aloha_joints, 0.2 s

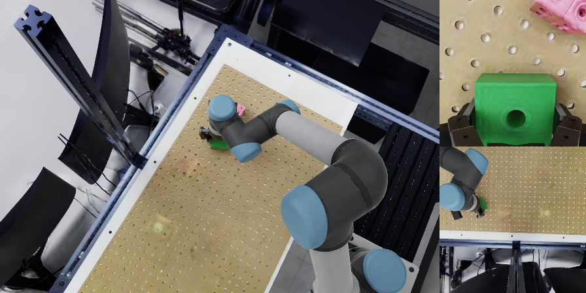R joints -210 -59 105 -136 -90 37, 582 -175 18, 0 1 -100, -92 -40 0, 59. Camera 375 231 1387, 14 -27 -95, -88 -47 1
[-3.658, -1.023, 1.828, -2.375, -1.567, 0.647, 0.69]

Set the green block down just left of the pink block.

[-3.658, -1.019, 1.828, -2.378, -1.568, 0.647, 0.22]
